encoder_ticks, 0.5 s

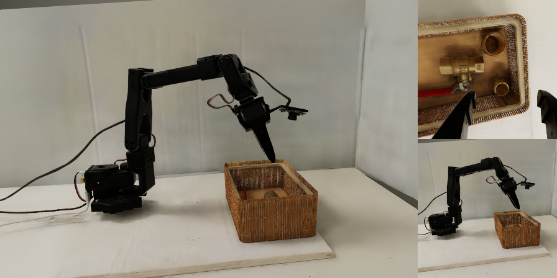R joints 19 8 -16 74 -70, 249 -104 123, 34 -15 -93, -6 -99 14, 40. Camera 150 -634 272, 1 98 -22, 100 -3 -6
2267,2144,1866,2895,1256,40

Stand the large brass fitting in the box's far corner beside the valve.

done
